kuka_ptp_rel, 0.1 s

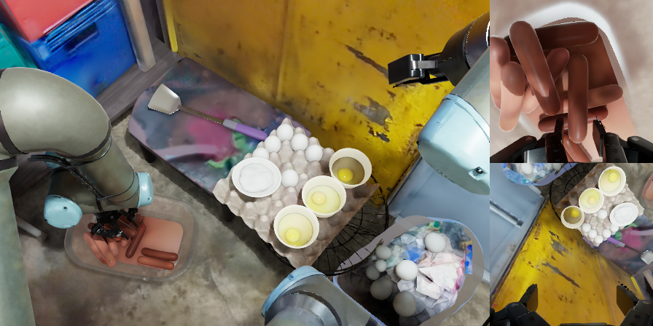R joints 45 -127 111 -96 -71 -42, 371 -264 727, 48 -1 -88, -2 100 -2, 87. L joints 95 -35 118 -155 -107 138, 404 301 58, -26 -31 -91, 77 -63 0, 36. Camera -17 16 1232, 46 -3 -89, -4 -100 1

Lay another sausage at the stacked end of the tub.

L: PTP_REL {A1 -0.02, A2 0.08, A3 0.04, A4 -0.16, A5 0.00, A6 -0.03}
L: GRIP(35.0)
